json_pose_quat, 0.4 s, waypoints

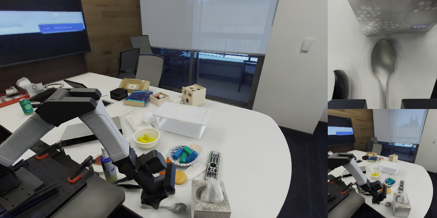R 274 -361 14, 20 -46 -86, -91 -41 1, 8. Camera -60 -617 648, 75 46 -46, 51 -86 -3
{"arm": {"position": [0.274, -0.361, 0.014], "rotation": [0.146, 0.811, -0.523, 0.216], "gripper": 0.008}}

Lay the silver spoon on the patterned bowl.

{"arm": {"position": [0.274, -0.343, 0.068], "rotation": [0.146, 0.816, -0.511, 0.228], "gripper": 0.000}}
